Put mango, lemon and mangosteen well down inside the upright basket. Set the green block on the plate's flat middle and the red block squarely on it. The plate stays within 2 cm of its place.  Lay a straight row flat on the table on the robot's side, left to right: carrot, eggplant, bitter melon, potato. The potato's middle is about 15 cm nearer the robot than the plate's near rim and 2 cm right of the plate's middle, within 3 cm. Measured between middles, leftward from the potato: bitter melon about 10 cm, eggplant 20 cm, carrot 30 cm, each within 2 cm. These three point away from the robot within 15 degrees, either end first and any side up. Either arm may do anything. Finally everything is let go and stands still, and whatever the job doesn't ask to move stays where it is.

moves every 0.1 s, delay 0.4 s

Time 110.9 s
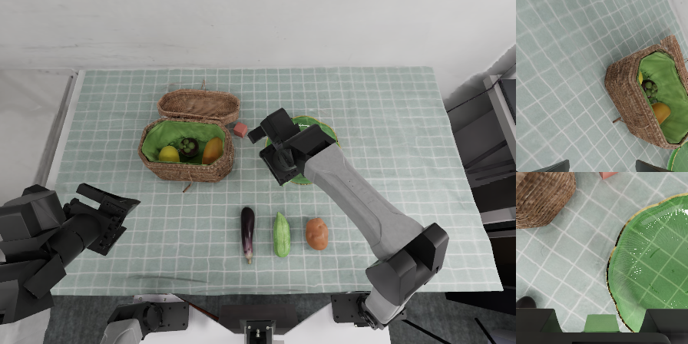C571 R521663305483595525581499558025 L427639271488583555551458575074

R517517529501495501490
R517519528502494500490
R516521530502493501490
R518523534502493501490
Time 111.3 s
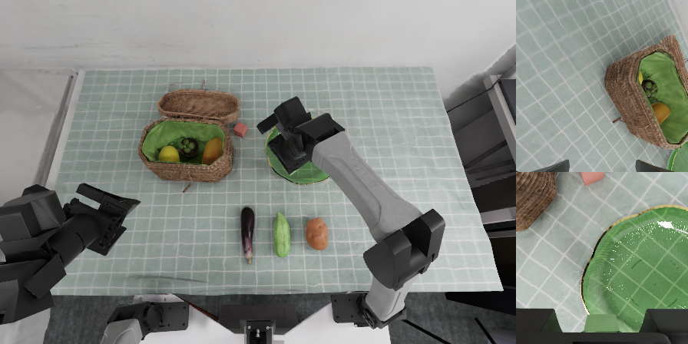C571 R526666314481595525578499562025 L427639271488583555551458575074

R518522527501495500490
R513523521501496500490
R507522517502496500490
R506523515501496500490
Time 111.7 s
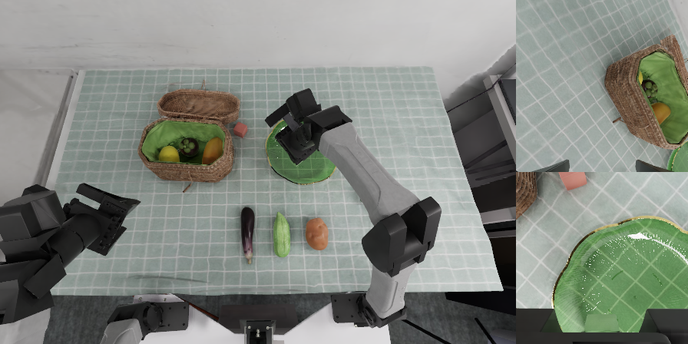C571 R532670322479594526575499566025 L427639271488583555551458575074

R508525511
R509526509
R508524508
R508522507499499500490
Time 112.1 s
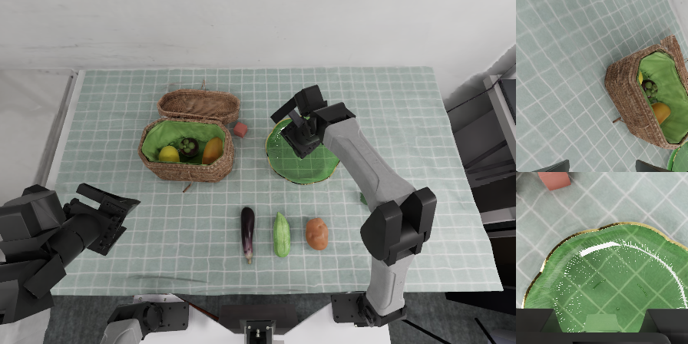C571 R535674328477593528572497570025 L427639271488583555551458575074

R507520507
R508522505
R509524502496500499490
R508524500496500499490
